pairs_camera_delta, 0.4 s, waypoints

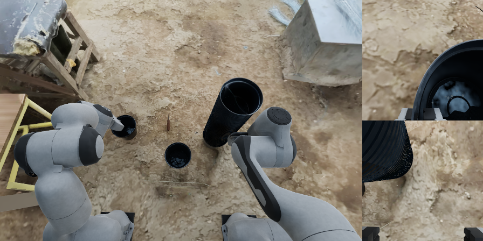R 290 105 812, 2 43 90, 100 1 -2, 78. L -382 0 1144, 37 21 91, 71 57 -42, 4. Camera 1104, -2 -42 -91

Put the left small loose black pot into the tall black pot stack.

L: position x=+1 y=-2 z=-3 rotation rx=+0.0 ry=+0.3 rz=+0.5 grip=-4
